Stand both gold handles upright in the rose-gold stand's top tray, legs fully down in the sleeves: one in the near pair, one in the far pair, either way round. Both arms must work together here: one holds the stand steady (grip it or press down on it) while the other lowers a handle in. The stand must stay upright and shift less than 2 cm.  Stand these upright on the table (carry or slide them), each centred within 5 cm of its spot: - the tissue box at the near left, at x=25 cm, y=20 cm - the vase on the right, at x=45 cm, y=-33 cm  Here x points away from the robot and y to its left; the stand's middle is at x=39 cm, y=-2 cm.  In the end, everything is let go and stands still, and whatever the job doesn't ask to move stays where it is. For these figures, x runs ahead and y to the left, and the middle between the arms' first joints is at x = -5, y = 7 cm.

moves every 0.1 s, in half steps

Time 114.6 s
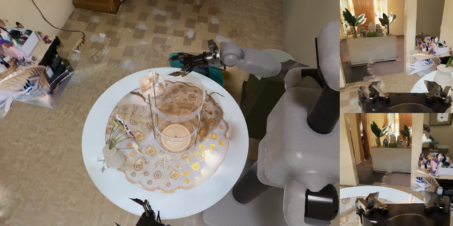C560 R493723441404527497497501600088e651731436 L453725282416531544547503588088e597731213

R503508496501494497460 L507490508498508501460
R506514494504490495460 L512480514496514500460
R515534494509480488460e525420557 L526452527491528500463e481412433
R522548486512468484467e526392575 L541434541487542501482e469376416
R532564487516460480478 L551422550483550503493
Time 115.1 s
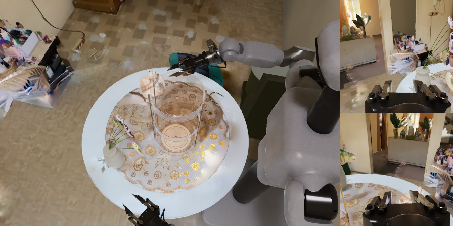C560 R496729435409536479476496597031e653717446 L461714292430534563568508572041e592715203

R538572486515456478489 L557420557485550502500
R542572488515454478500 L559416565488546502500e452384460
R545574486513454479500e471410551 L561416569489542501500e452378467
R549574486514454481500 L568430572488536500500
R554574486514452481500 L569432574493532499500
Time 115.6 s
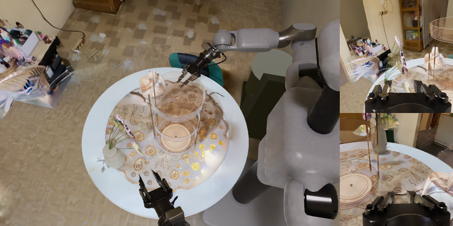C560 R508747428433555449435492576025e648696458 L479695310458541581591513540041e581689194

R558570486511452482500 L574434582496526497500
R563568490512452484500 L574442582496520497500
R568568487511450487500 L577452585498516497500
R568560482508450489500 L577456585500510496500
R566554483504456491500 L580462586502504495500
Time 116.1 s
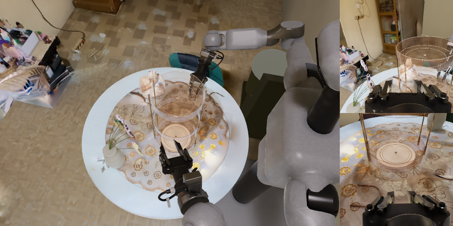C560 R527764423470567432407497537025e637696461 L498680331471542586596508528041e574669195

R564548487502458492500 L583464587503500494500
R546536492502470495500 L581474583503498494500
R525522495501484497500e485488506 L575478577504496495500
R513508499500494500500e492470511 L554488552503496496500
R505502504 L536494532502498499500
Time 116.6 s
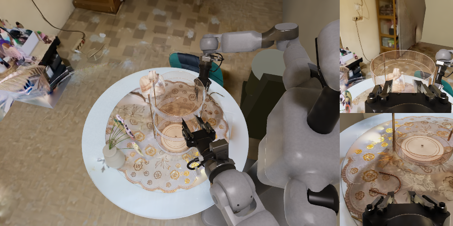C560 R536771421486568428402500519025e633699461 L514674348470540587595501532041e571654197

L515496515
L507500505
hold
hold
R499506494497500499500 L494504510
R497510486494502501500 L490510519
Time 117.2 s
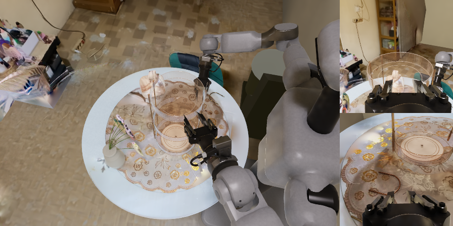C560 R535771420485567427402500519025e632700461 L514674351470539587595502532041e570650199

R493520472484506504500 L484524529
R492528461477508504500e497518495 L479530537
R492536457479508503500e492522493 L486534524
R492538461483506503500 L494534510
R495532471489502501500 L497522502
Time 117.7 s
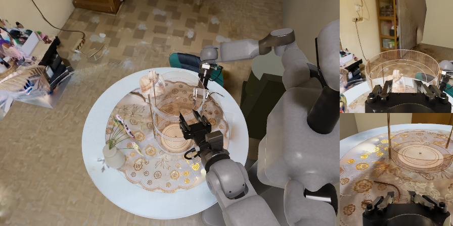C560 R533778410479553418403500524025e631705459 L511680357470539587595502532041e565641204

R500530484 L500516500
R499518498 L500508500
R500510500e494490506 L502508499
R501508502e495486507 L502506499
R505508504 L502506499
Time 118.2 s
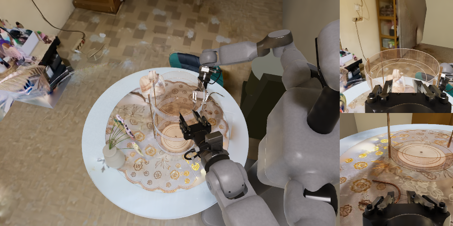C560 R532780409479552417403499524025e630706459 L511681357470539587595502532041e564641204

R505508504 L501506497
R505508504 L501506497
R505506504 L501506497
R505506504 L500506500
R505506504 L500506500
R504506503 L502506499
R504506503 L500506500
R504506503 L500506500
R504506503 L500504500
R504506503 L501504497
R504506503 L501504497
R504506503 L499504498
R504506503 L500504500
R504506503
R504506503
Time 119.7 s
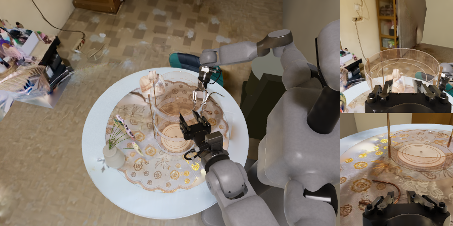C560 R532781409479552417403499525025e630706459 L511681357470539587595502532040e564641204

R504504503501500497476
R504504503501500497476
R504504500502500499486
R503504498
R503504498
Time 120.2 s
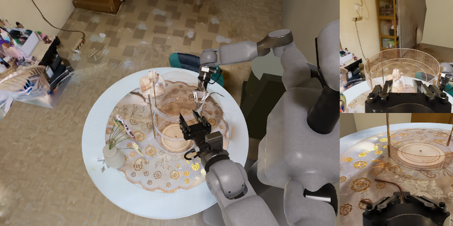C560 R532781409478553418403499525005e630706459 L511681357470539587595502532040e564641204

R503502498
R504488500
R505472504
R501456506
R496446505
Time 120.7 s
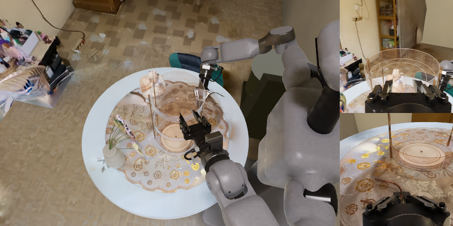C560 R534777411479554418403501525005e631702460 L511681357470539587595502532040e564641204

R494462501
R494480497
R493488492
R493488492
R493488492
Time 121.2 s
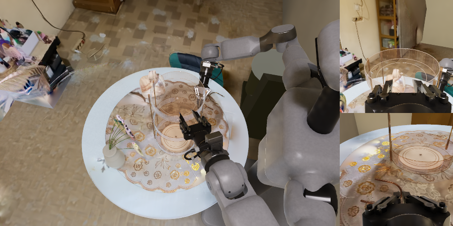C560 R534775412479554418403501525005e632701461 L511681357470539587595502532040e564641204

R494490494
R496494497
R497496499
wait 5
R500486496500500504497
R501470490502498508497
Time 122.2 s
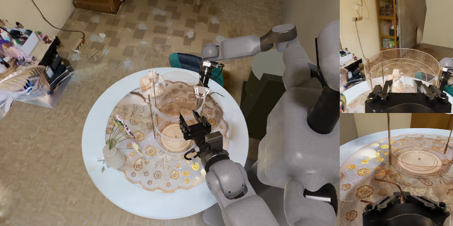C560 R533772411478553418403498525005e633697461 L511681357470539587595502532040e564641204

R505436481510496517497
R507408468514494524497
R513388458517490530497
R516384450519490533497
R517380449519490533497
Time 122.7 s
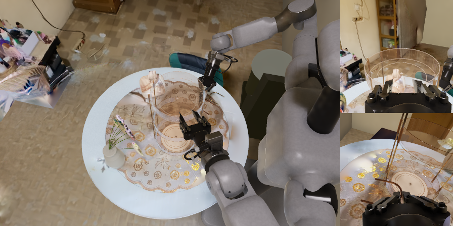C560 R533745404466557425407469519004e640665462 L511681357470539587595502532040e564641204

R521384447517488534497
R519386448518490536497
R518386451519490538497
R517384449518490540497
R516384450517492543497e588458437
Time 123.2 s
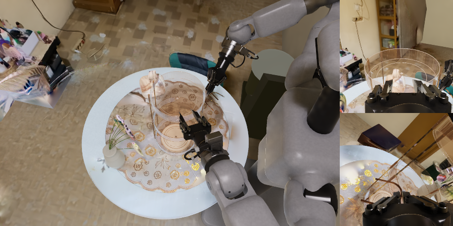C560 R536714392452554431423436504004e651633449 L511681357470539587595502532040e564641204

R515382448518492545497e599486440
R512380448517490548497
R510380448518490549497
R508384449518492549497
R504384445518490549497e567558476
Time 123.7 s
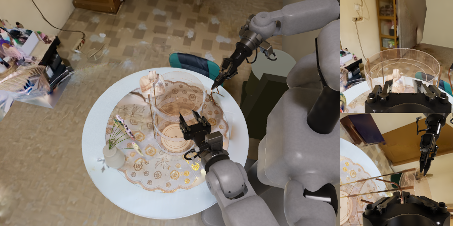C560 R538684380436540435458410486004e672634436 L511681357470539587595502532040e564641204

R500382443519490551497e548574500
R485398444517490548497
R474418446516488541497
R468448459510490526497
R464466472507494517497
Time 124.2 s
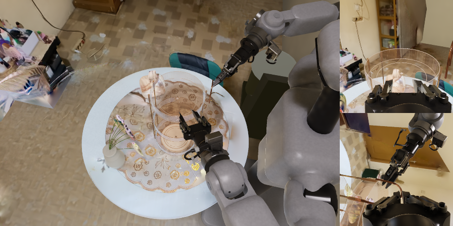C560 R532663367430525433492404472004e671648444 L511681357470539587595502532040e564641204

R471484489504498507497e452528545
R482492496e470522528
R489496501
R495498503
R497500504
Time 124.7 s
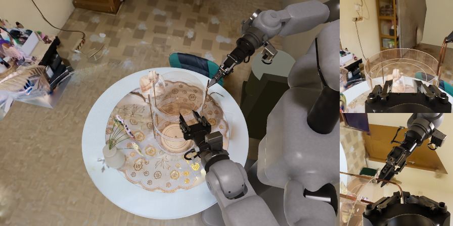C560 R529662366430525433494405471004e664651450 L511681357470539587595502532040e564641204

R497500504
R497500504
R497500504
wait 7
R499506498503502501497
R498512497506504499497
R502514492506502499497
R502510492
R503514496
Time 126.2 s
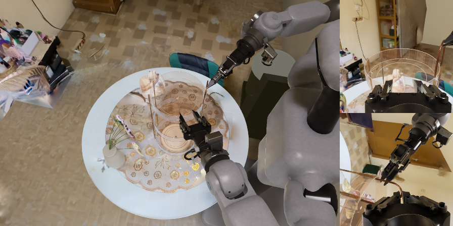C560 R528664366429527435493406468004e664651450 L511681357470539587595502532040e564641204

R503518496
R503522496
R504530495
R505540497
R507548496503500494497
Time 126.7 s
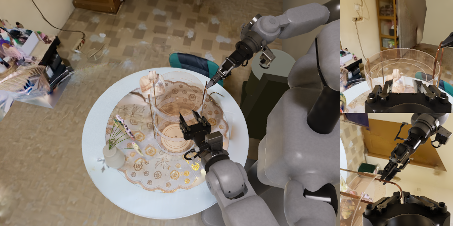C560 R528664366428523435497405470004e665651450 L511681357470539587595502532040e564641204

R507546496505500493497
R511546496507498492497
R511546496506498490497
R511546496506498490497
R511544496506498490497
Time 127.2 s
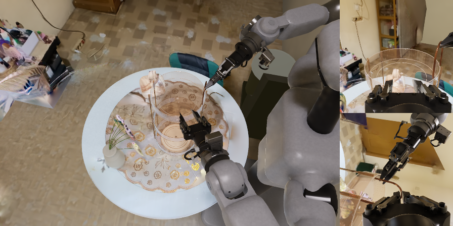C560 R527665366427521435498404471004e665651450 L511681357470539587595502532040e564641204

R511544496508498489497
R511544496508498489497
R511544496509498491497
R511544496509498491497
R511544496509498491497
R511544496506498490497
R511544496506498490497
R511544496508498489497
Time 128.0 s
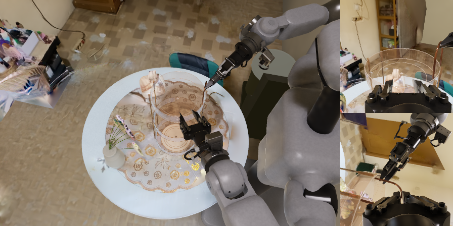C560 R527665366427521435498404472004e665651450 L511681357470539587595502532040e564641204

R500500500500500500497
hold
R500494500
R502496499
R501496497
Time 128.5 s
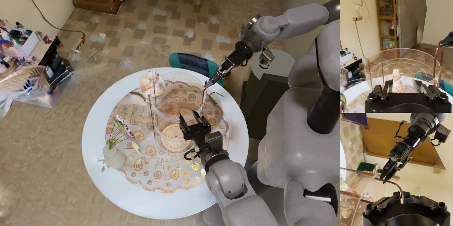C560 R527664367427522435497404471004e665651450 L511681357470539587595502532040e564641204

R503490496
R501482497
R502480499
R502478499
R501486497
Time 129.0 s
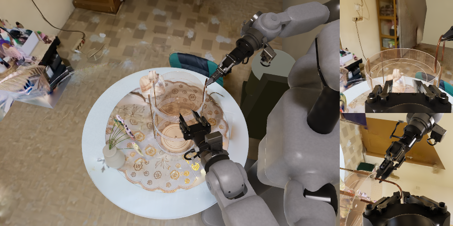C560 R527661367427522435497404471004e665651450 L511681357470539587595502532040e564641204

R501494497
R503500496
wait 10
R507506496501498506497
R514512492501496513497
R510516494499496507497
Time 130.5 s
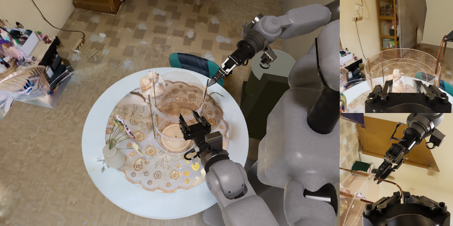C560 R529661366427518434503404471004e667652449 L511681357470539587595502532040e564641204

R503514498
R498504501
hold
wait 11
R500502500502500499497
R500504500506500499497
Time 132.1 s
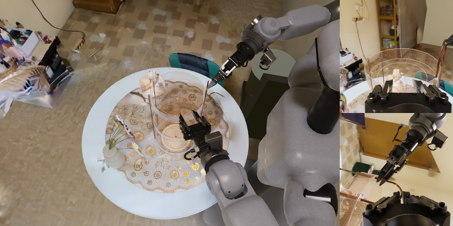C560 R529663365428518433503404471004e667652449 L511681357470539587595502532040e564641204

hold
R500502500
R500506500
R500508500
R502510499
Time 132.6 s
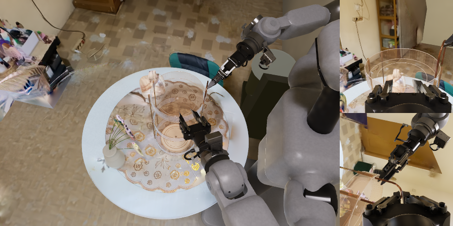C560 R529664366428520434503405469004e666652449 L511681357470539587595502532040e564641204

R503512496
R502516499
R502518499
R502520499
R502522499
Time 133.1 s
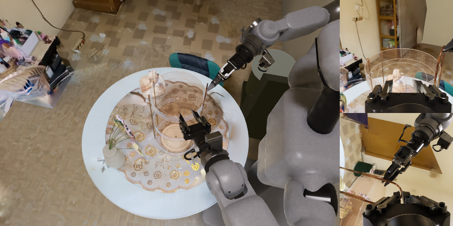C560 R529667366428520434503405469004e666651449 L511681357470539587595502532040e564641204

R502524499
R502526499
R502518499
R502508499
hold
